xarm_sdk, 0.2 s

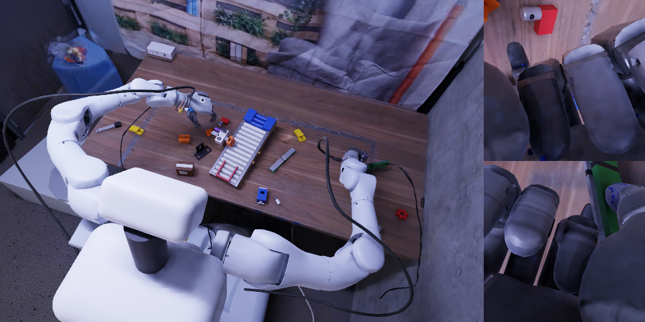R 631 -484 53, 40 -78 -49, -82 -54 20, 12, tips -45 -154 235, -44 -174 237, -19 -135 144, 4 -133 146, 21 -137 140. L 596 211 91, 22 21 -95, 76 -65 3, 44, tips -85 139 217, -84 194 218, -35 142 113, -14 142 110, 7 145 107. Camera -170 -242 1221, 48 18 -86, 34 -94 0
right.set_servo_cartesian([631.3, -484.0, 53.1, 157.9, -58.2, -37.4])
right.set_gripper_position(106)
right.move_thumb(-45.0, -153.9, 235.3)
right.move_index(-44.0, -174.4, 236.8)
right.move_middle(-18.9, -135.5, 143.5)
right.move_ring(4.3, -132.6, 146.3)
right.move_little(21.1, -136.9, 139.7)
left.set_servo_cartesian([595.7, 210.7, 91.4, 178.2, -17.9, 49.7])
left.set_gripper_position(401)
left.move_thumb(-84.8, 138.8, 217.3)
left.move_index(-84.1, 193.6, 217.6)
left.move_middle(-35.1, 141.8, 113.5)
left.move_ring(-13.9, 141.7, 109.6)
left.move_little(7.1, 145.0, 107.1)

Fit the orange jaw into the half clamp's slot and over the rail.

right.set_servo_cartesian([631.2, -484.0, 53.0, 158.0, -58.3, -37.4])
right.set_gripper_position(0)
right.move_thumb(-45.0, -153.8, 235.3)
right.move_middle(-18.9, -135.4, 143.7)
left.set_servo_cartesian([594.3, 213.2, 79.7, 178.7, -17.8, 49.2])
left.set_gripper_position(428)
left.move_thumb(-84.8, 139.0, 217.3)
left.move_index(-84.0, 193.5, 217.6)
left.move_middle(-35.1, 141.7, 113.6)
